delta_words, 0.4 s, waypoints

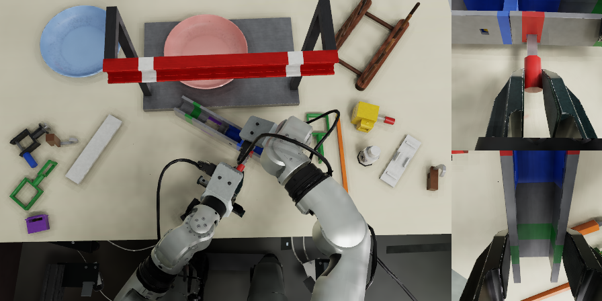R 113 782 206, -2 100 1, 53 0 85, 38. L 24 792 184, 45 50 74, 86 -2 -51, 14. Camera 830, 0 96 28, 100 0 0

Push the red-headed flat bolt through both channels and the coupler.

R right 0 tipaway 0 close 38 L right 7 up 2 away 12 tipaway 0 close 14
